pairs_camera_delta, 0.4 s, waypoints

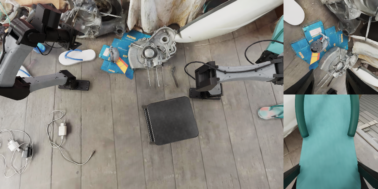R 613 -180 632, 45 -63 63, 88 43 -20, 75. L -310 -282 684, 37 -26 89, 45 -79 -42, 48. Camera 890, 0 -19 -98

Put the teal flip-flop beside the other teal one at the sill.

R: position x=+107 y=+86 z=+111 rotation rx=-4.7 ry=-3.0 rz=+29.3 grip=-40 | L: position x=-117 y=+8 z=+72 rotation rx=-17.8 ry=-3.4 rz=-13.6
